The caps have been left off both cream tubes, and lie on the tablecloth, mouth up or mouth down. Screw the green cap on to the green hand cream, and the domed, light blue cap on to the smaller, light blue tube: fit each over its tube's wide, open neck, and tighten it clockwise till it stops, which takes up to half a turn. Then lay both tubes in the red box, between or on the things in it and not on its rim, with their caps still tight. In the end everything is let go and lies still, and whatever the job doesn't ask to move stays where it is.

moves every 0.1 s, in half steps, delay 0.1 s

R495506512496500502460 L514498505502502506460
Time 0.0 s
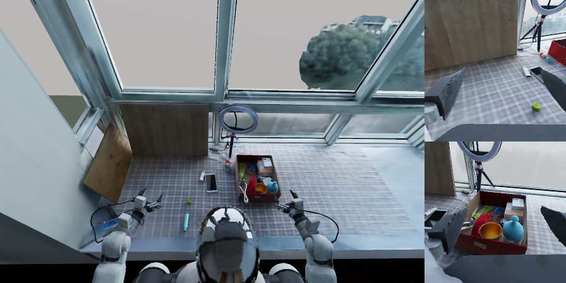C548 R600731377476522595597500524092e606748222 L435733378527527593596505471092e410737219

R489510525492498502460 L528494509502502510460
R476518551484496505464e577486560 L559510517505506518465
R469526570476498507482e610468587 L581528526505510526484e442472539
R462536578472496507493 L590558534493512528494e415466574
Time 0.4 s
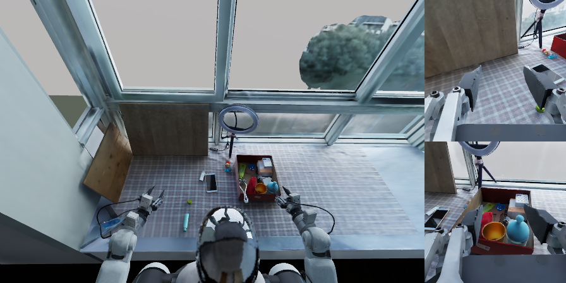C548 R597734385475530592597506524052e616746231 L442735381525527593594516470052e406737224

R462538582472496507500 L586578538483512531500
R466546582468498506500e618400630 L574588540471510531500
R466548580468498506500e593404638 L562592541461510532500
R468548580468498504500 L556582537459512530500e393356727
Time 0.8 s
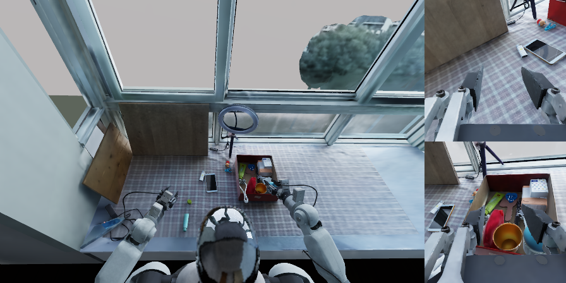C548 R589742401470547583595519523048e639731255 L459752389524547585586530459049e390731248

R470550580466500506500 L541586530458514534500e424304742
R470548580466502506500e521428643 L529594523450514538500e470280748
R474552579466504504500e507424640 L515608519440514547500e513248768
R474558577464504502500 L489618517429514558500e560190785
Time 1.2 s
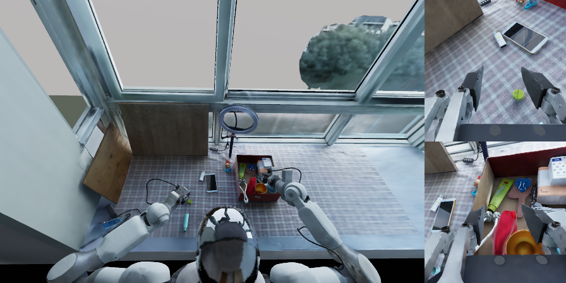C548 R580753417467564569594530518048e645718284 L475762392529564571578528444049e380714282

R474562575462506502500 L463626516421516570500e612144795
R473564569462506502500 L425622514416520582500e666100786
R477570565462506502500 L381612520414522592500e725076765
R483572557462508498500 L331586534419520598500e769076721
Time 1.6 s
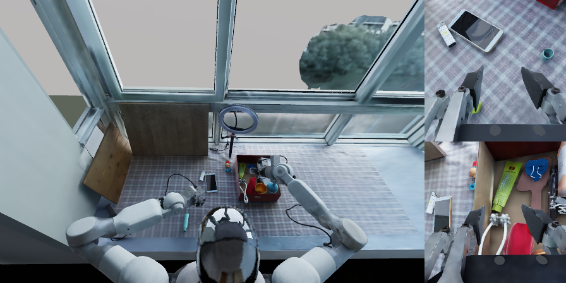C548 R571767430465579550592538506048e639703312 L500777385539581543563511423049e388697313

R490572549462510496500 L285554558429516600500e800108668
R500554536474508495500 L266508591450504589500e773178601
R517536527484506493500 L293468610471496569500e723272547
R515520511492504496500e458448534 L371450600496492540500e627382508
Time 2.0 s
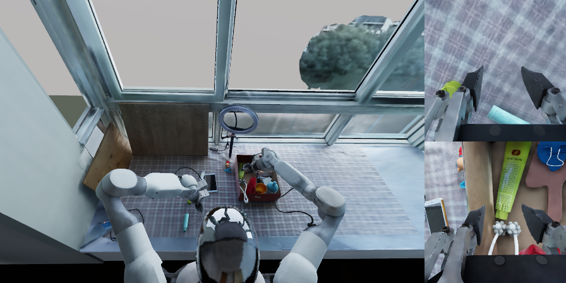C548 R566780437465588531592539492048e625684333 L487792379509600500545496411049e419658341

R516506509500500494500 L456476550505494512500
R508500504 L492504498
L496502498
hold
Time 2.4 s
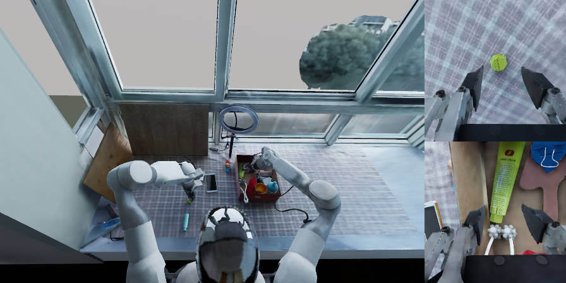C548 R567781438467590530593537491048e620679337 L476787388498600500548501412049e433645342

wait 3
R494510504 L498508500
R490522506 L496516498
R483540511500498502500 L494528498e533496510
R479550515 L494534498e543496512
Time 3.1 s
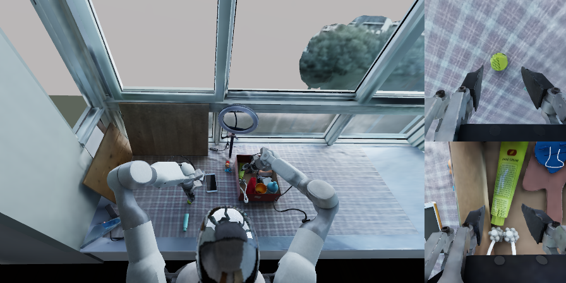C548 R566784439467589530592537492048e618680338 L476790388498600500549501413049e433646342

R487548513498498498500 L492532498
R494540510498500494500 L494532500
R506528508499502488500 L500524500e527504511
R510520504497502484500 L502514502e532496506
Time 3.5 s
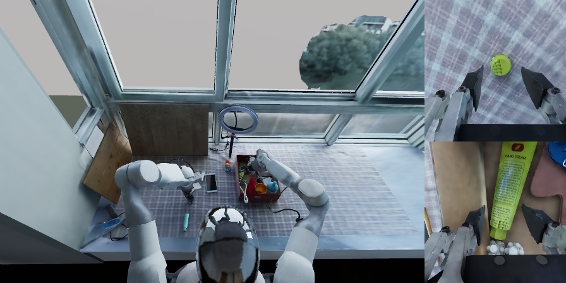C548 R563792442469591529594535492048e613684342 L474796387498600500549501413049e438647344

R510512502497502482500 L500506504
R512506501497502480500 L498504504
R512502499497502484500 L502504502
R506502500499502488500 L502504500
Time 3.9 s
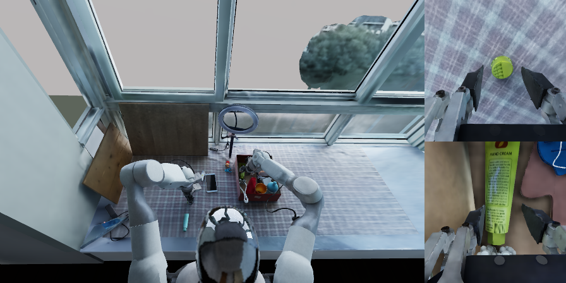C548 R566795442481595527597522490048e609684345 L474798388498600500549501413049e442647345

R506500502 Le514496501
Le514494501
hold
hold
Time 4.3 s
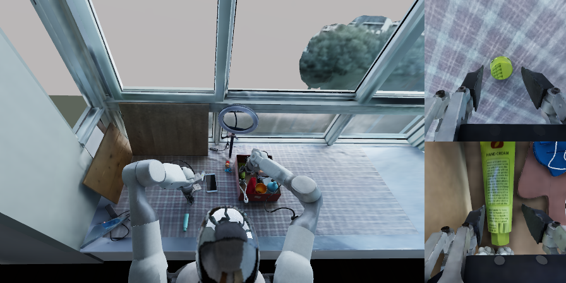C548 R566795442485595527598518490048e607683346 L474798387498600500548501413049e443647346

hold
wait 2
R500500500500500500460 L500500500500502500460
R500500500500500500460 L500500500500500500460
R500502500500500500462 L500500502502500500463
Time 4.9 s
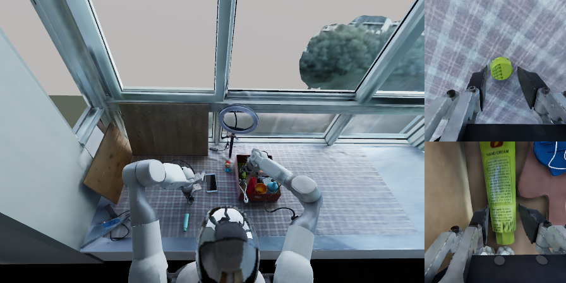C548 R566795442485595527598518489037e607683346 L475798388498600500548501412033e444647346

R500500500500500500466 L500500500500500500473
R500500500500500500466 L500500496500500500473
R500500500500500500466 L498500498500500502473
R500492500 L502496500
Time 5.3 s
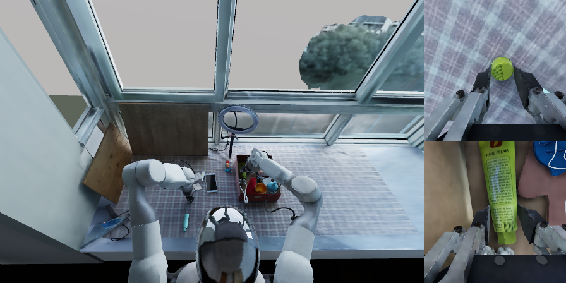C548 R566795442485595527598518489035e607683345 L474798388498600500548502412029e443647345

R502484500 L504490502
R504452498504500502490 L510468506506494492490
R508424494508500502490 L518450507511488485490
R499398484514502505490 L524442507515482477490
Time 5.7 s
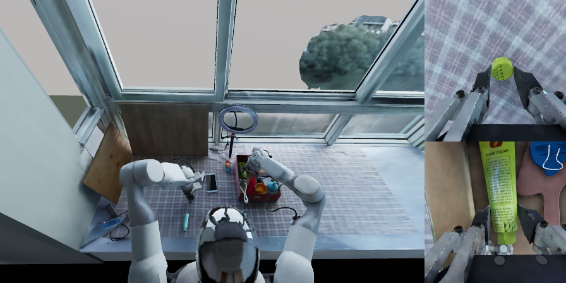C548 R568789441486595528598518490035e611680343 L476794389501600503551502414029e441644343

R487386473518504507490 L534444504517478469490
R468396459515514517490e579484434 L532448504518474465490
R450408454513524525490e575512436 L534450502516474465490
R436432451510534532490 L536454500514476463490
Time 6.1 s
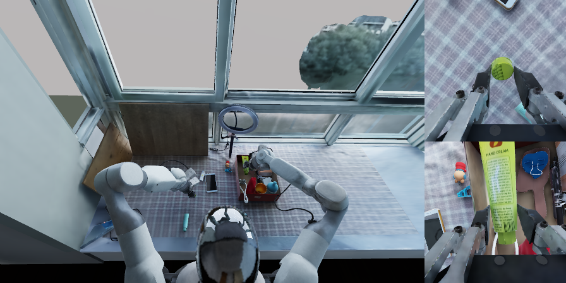C548 R566768436482590541595527482035e624673333 L482782392521596518566500425029e426639334

R423450450506538536490 L538454504514476463490
R417470448504538536490e533552472 L536456504512476461490
R417480450502538536490e527576477 L540454506512478459490
R410490450500538542490 L538458508510478459490
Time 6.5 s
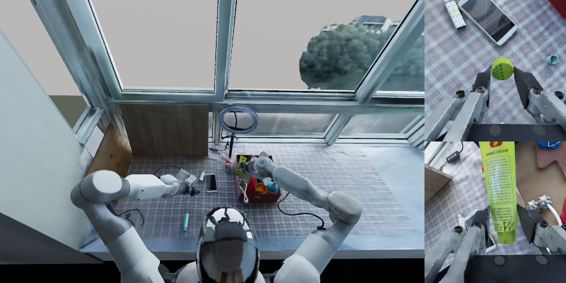C548 R553759427475582552576550458035e632680325 L490771395542584534576487437029e411642326

R408494454502536542490 L542460506508480460490e433556471
R410504454500534542490 L542462508506482458490e437564477
R410508456498534542490 L543460510506482456490
R408514462498532542490 L545466514506484458490
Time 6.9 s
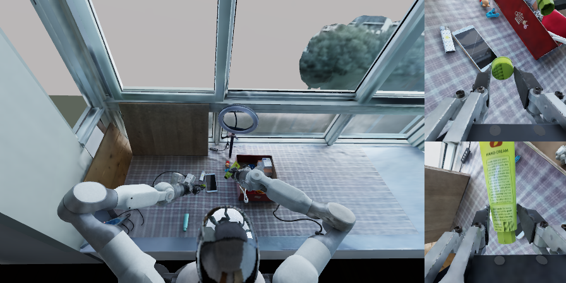C548 R536759418468573561543568441035e633699323 L498762398559565547578467447029e398653321

R408518464498528540490e466618492 L547472516504486460490
R431518473497518530490 L537482514503490470490
R449512482499510520490 L525488515501494480490e492540508
R480504497500506510490 L512494509502498490490e494524502
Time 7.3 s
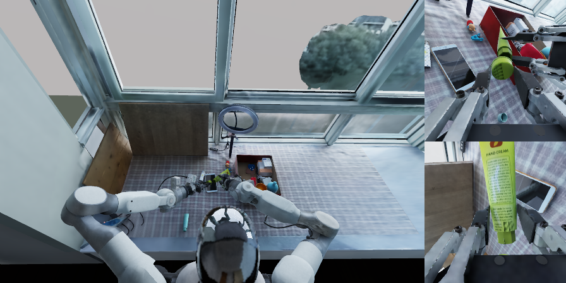C548 R521764412463565566515574435035e627718322 L506756401570547554572450452029e395662322

R490500496e490526492 L500498504
R500496502e494520494
R496496500
R498496500
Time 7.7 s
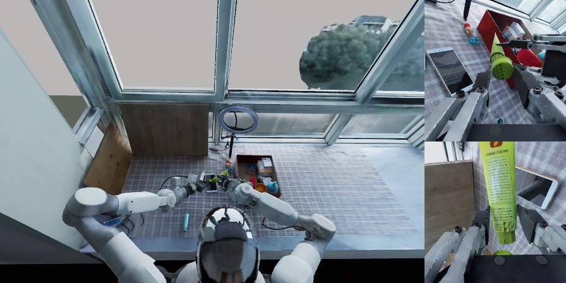C548 R520764412463564567511575434035e626722321 L507755402571545555570448452029e394665322

R498496500
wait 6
L508512506508492496507
L514522509515486489500
L520526497508494494500
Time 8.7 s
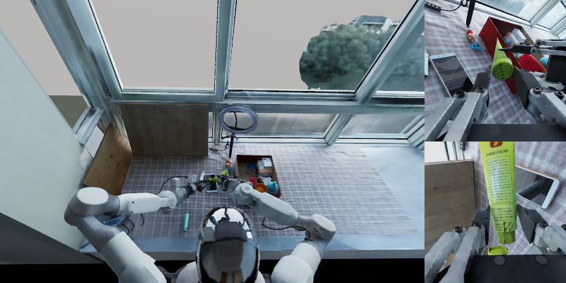C548 R519764412462564567511575435035e626722321 L507756404569540560571448453029e395667324

L516516501
L517502515
L517508517e507520512
L515506513510504510500e509514512
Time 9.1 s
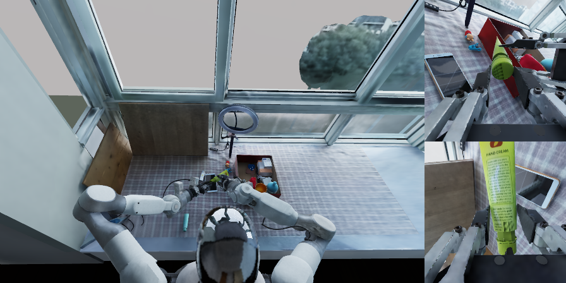C548 R519764412462564567511575434035e626722321 L511759405569538562571448452029e398671328

L508504510521510521500
R496498498 L506504506546524544500
R492498496 L502502504569534565500
R492498496 L500502502576538572500e539460522
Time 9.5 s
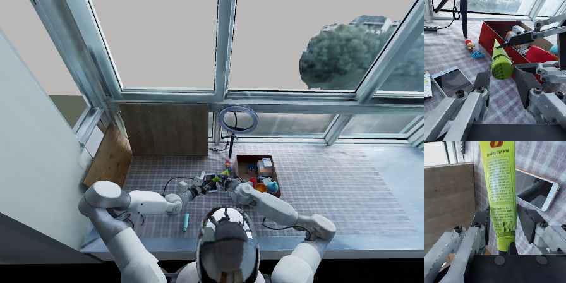C548 R521764413463564567511575434035e626722320 L513760406568537563572481434029e403668332

R492496496 L498502502574538573500e527474513
R490496496 L498502502576536572500
R492496496 L500502502575536570500
R496498496 L500502502575538570500
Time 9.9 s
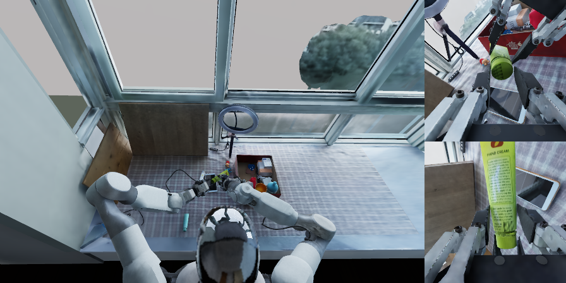C548 R520764412463564567511575434035e626722321 L513760406566536566541556428029e413659337

L500502502575538570500e551470518
L500502502575536570500e549476516
L500500502573536571500
L500502500574536573500
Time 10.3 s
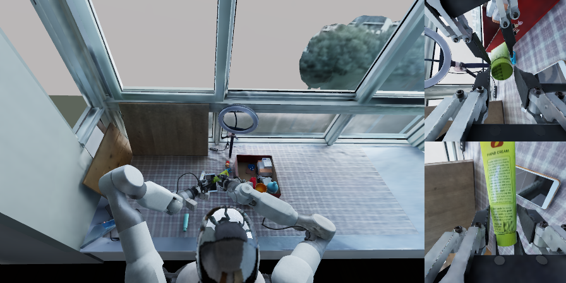C548 R520764412462564567511575434035e626722321 L513761406566533567484594470029e426652342

L500502500576538572500
L500502500575538570500e571484515
L500502500575538570500e587486512
R502502502 L500498506559546567500
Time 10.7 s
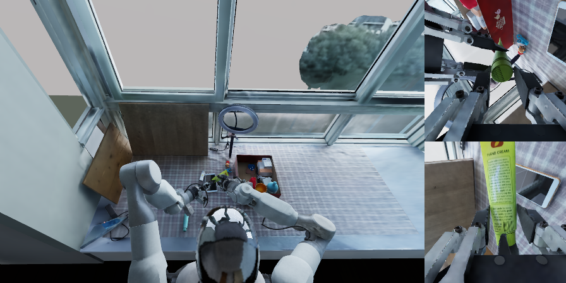C548 R519764412462564567511575435035e626722321 L512761406568530566437571532029e444646345

R504502504 L500500506526530541500
R504498506 L498492510509508512507e560490495
R504504500 Le528502501
R504506500
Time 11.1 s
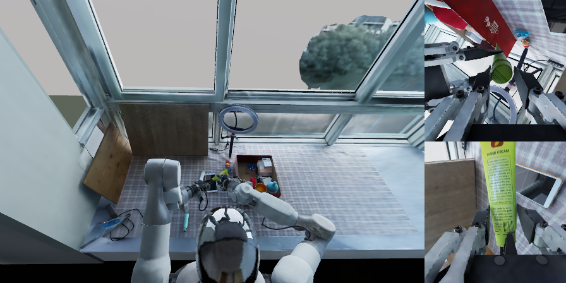C548 R519763412462564567511575435035e626722321 L512761406571535561431547554029e462642345

R502506500
R502504500
R502504500
R502504500
R502504500
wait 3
R502504498479492481490
R504504496460482462490
R502490508458480458490e427438596
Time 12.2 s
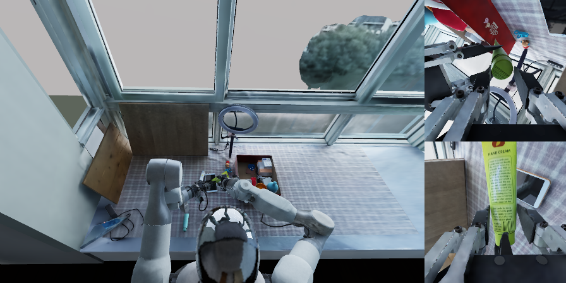C548 R519765410466575557521565427035e623718326 L512762406571535561430547554029e463642345

R503486512458480458490e406454589
R499488514477490479490
R501482526 L502506494498500500507
R503492512 L504506492
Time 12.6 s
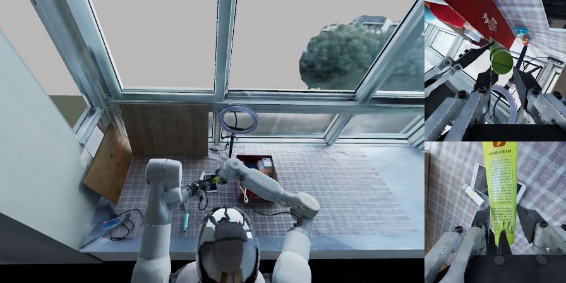C548 R519765410479592534542540419035e610709341 L512760408571534562430546555027e463642345

R500490508 L502506492
R500490508 L502506492
R500490508 L502504494
R500490508 L502504494
R500492508 L502504494
R500492508 L502504494
R500492506 L502504496
R500492506 L502504496
R500494506 L502504494
R500494506 L502504494
R500494506 L502504496
R500496504 L502504494
R500496504 L502504494
R500496504 L502506494
R500498504 L502506494
R500498504 L502506494
R500498504 L502506494
R500498504 L502506494
R500498504 L502506494
R500498504 L502506494
R500498504 L502506494
R500498504 L498504490498502500518
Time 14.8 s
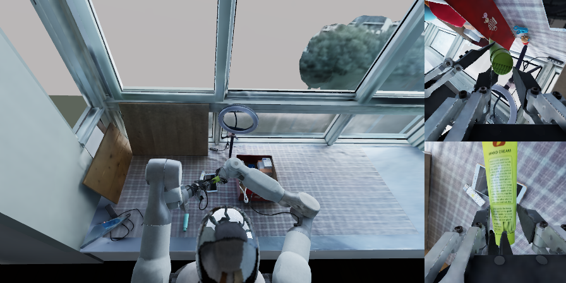C548 R520764411479592534542540418035e610709341 L512760408571534562430546554026e463642345

R500498504 L493502486498502500518
R516500507500496498490 L483494477488496491514
R530516501496490492490e504524490 L471482481479488481505
R563514519501482484490e511520485 L469478481458476464500
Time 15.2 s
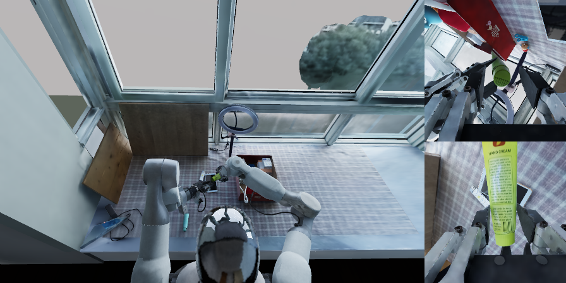C548 R522762414479591537544542421035e611709340 L510761403572536560432554550043e458641344

R575512528503472482490 L475480479440470451500e348488467
R596514535505466476490 L481478481431466445500e332498456
R604514539505464472490 L483474487427462441500
R604518537505462472490 L489476483427462443500
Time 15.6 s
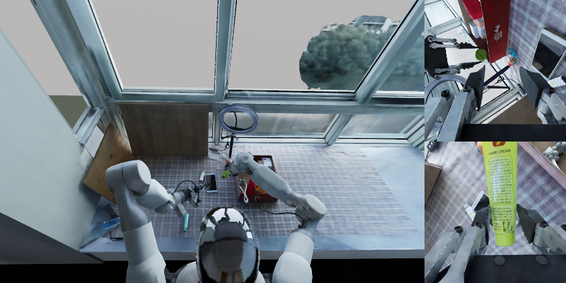C548 R538761423484591538566538435035e615708337 L505759396572539557452588500044e432640337

R602518539505462472490 L485482481425462446500
R604520539503464470490e517486489 L487482479425462446500e410516452
R602522537501464470490 L487482481425462448500e413518450
R602528535499464472490 L489482479423460448500
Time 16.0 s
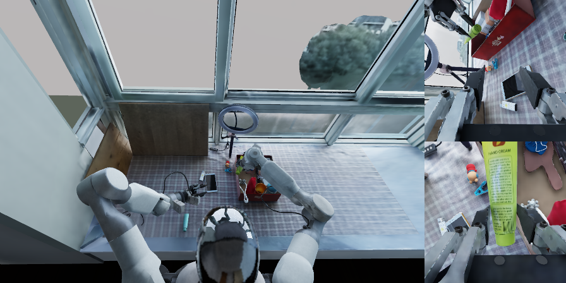C548 R558762433492592539588525460035e620704335 L503756390573543554497580440044e414642329

R604532537499466472490 L489482479423460450500
R585548528497476478490 L487484477424460452500e427524443
R567564517495484486490e508466500 L485486477422460452500e413540432
R538584500492492492490e502474504 L489484477422460452500
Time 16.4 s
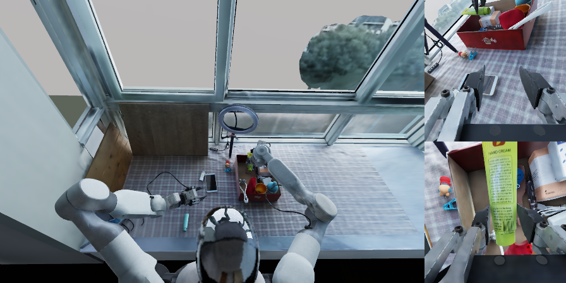C548 R574767442498592539598510481035e622701334 L501754383574546549542525413044e401645319

R536592492492498492490 L491484476422460454500
R513592487492500496490 L489486475420458456500
R505590482490500498490 L489486475420458456500e440548429
R505572482492500498490e488500509 L493484476424460458500e445554431
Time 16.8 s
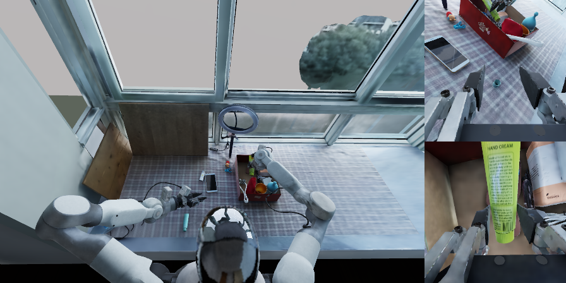C548 R579782443499593537598508483035e621700335 L499752377576549543564457436044e389652307

R505552486494500498490e492488508 L493484478426462460500
R504530492 L495486484447474473500
R500522492 L494490492467482484500
R500516490 L494496498484490493500e489516481
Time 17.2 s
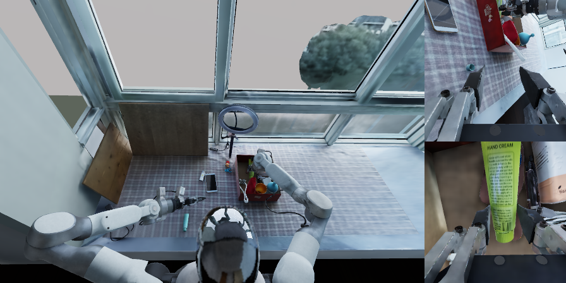C548 R580789442499594535598507482034e620700336 L498750373579549538559421480044e382660297

R500516490e496490504 L496498502e491512488
R500514490e496490504 L498496506
R502512492 L496498504
R500510492 L496500504
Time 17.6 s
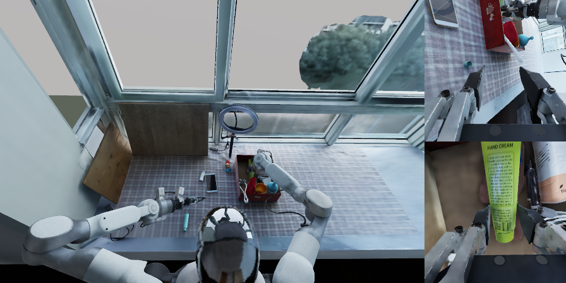C548 R580790441499594535598507482034e620698336 L497750372579549538558420485044e381661294

R500510492 L496500506
R500508494 L496500506
R500508494 L498500504
R500508494
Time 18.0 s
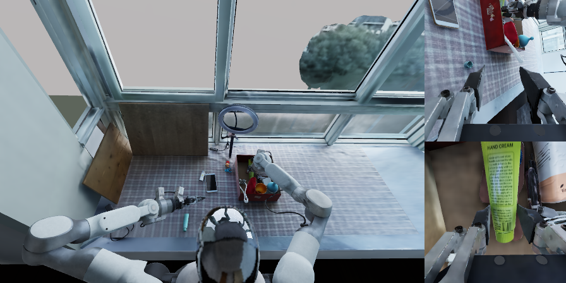C548 R580790441500594534598507482034e619698337 L497750372578549538558420485044e381661294

R500506494
R500506496
R500506496
R500504496
R500504496
R500504498
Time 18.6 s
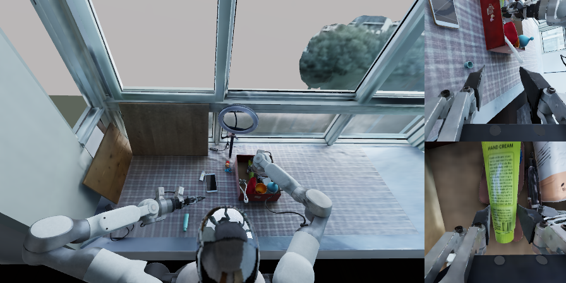C548 R580791441500594534598507482034e619698337 L497750373578549538558420485044e381661294

hold
hold
hold
R500496498500500500514
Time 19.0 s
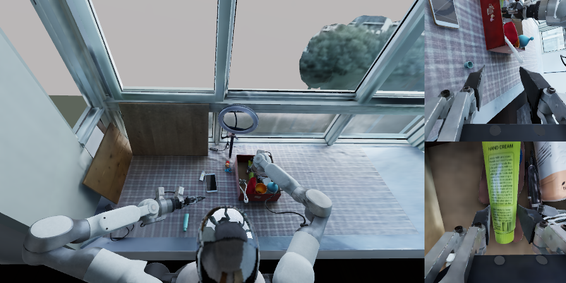C548 R580791441500594534598507482034e619698337 L497750373578549538558420485044e381661295

R500494498500500500512
R500466490500500500510
R501434488e521452489
R491398474504490498500e535434478
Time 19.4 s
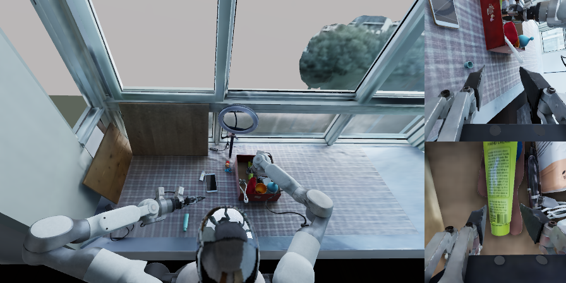C548 R580789437500595532598506482044e621696336 L497750373578549538558420485044e381661295

R486382459504478494500
R461396438502464494500
R442414425502452492500
R432444409499446488500e477326483
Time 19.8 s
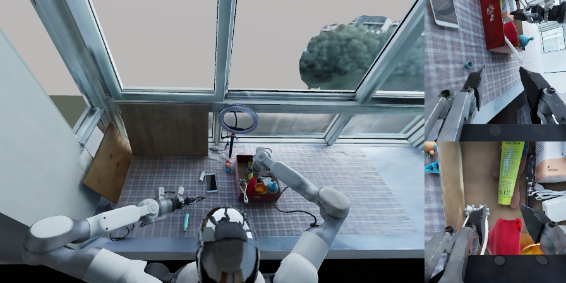C548 R573771427496595531600503502045e626679331 L497750373578549538558420485044e381661295

R427464403499444486500e465360484
R419486402501444488500
R413494402502446490500
R403510401500454496500e468456504
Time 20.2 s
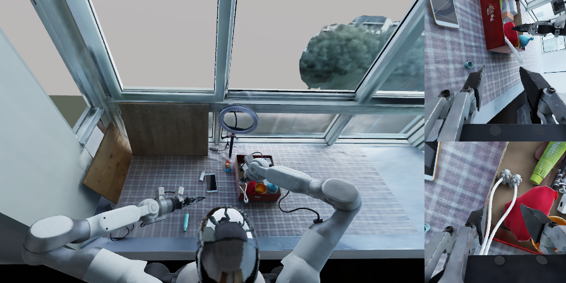C548 R557766407492596528591496540045e621655329 L497750373578549538558420485044e381661295

R399514407500462498500e461462514
R406528412498478502500
R404538419498488506500
R413556432498492506500e444508543
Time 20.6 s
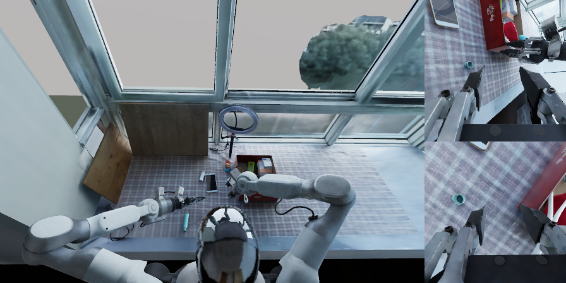C548 R538772388487596524581496559045e614651333 L497750373578549538558420485044e381661295

R417566446496494506500e440520549
R449556470498496504500
R467542490500498504500
R482514507
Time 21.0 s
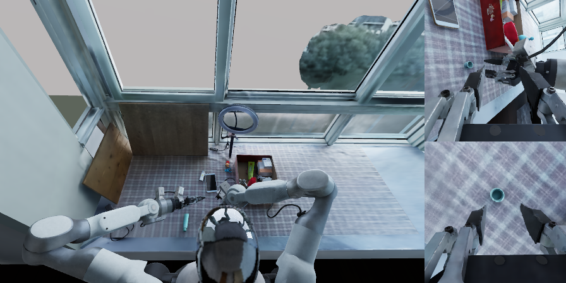C548 R524785377483596521579501562045e605655341 L497750373578549538558420485044e381661295

R490498508
R495490514
R495490512
R495490512
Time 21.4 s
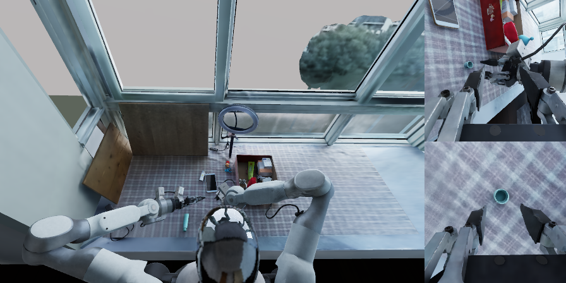C548 R524787377483596520579501562045e604657342 L497750373578549538558420485044e381661295

R494492508
R496496506
R498498504
hold
